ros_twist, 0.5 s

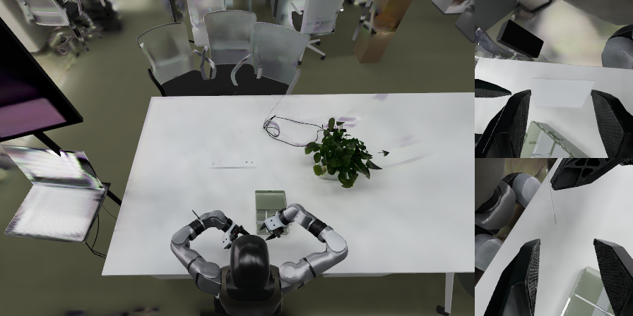R 185 -71 190, -32 67 -67, 89 45 2, 41. L 144 0 173, -53 -76 -39, -33 60 -73, 48. Camera -89 29 1192, 55 1 -83, 0 -100 -2

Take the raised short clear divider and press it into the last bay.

right_twist: {linear: {x: -0.025, y: 0.014, z: 0.010}, angular: {x: 0.07, y: -0.04, z: 0.15}}
right_gripper: {position: 0.040}
left_twist: {linear: {x: 0.000, y: 0.000, z: 0.000}, angular: {x: 0.00, y: 0.00, z: 0.00}}
left_gripper: {position: 0.047}
